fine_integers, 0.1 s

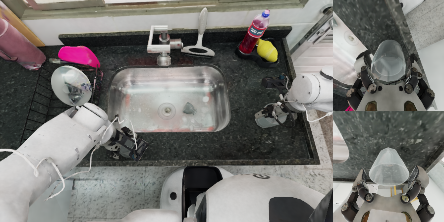R 349 -183 252, 1 0 -100, 9 -100 0, 119. L 230 387 239, -13 -22 -97, -86 50 0, 92. Camera 144 200 924, 32 4 -95, 1 -100 -4
34946,-18301,25189,31351,1337,153,11874,22991,38709,23933,14525,-25204,1840,9216

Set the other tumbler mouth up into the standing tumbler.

34977,-18291,26998,31348,1349,149,11970,23087,38685,25340,14532,-25204,1886,5063
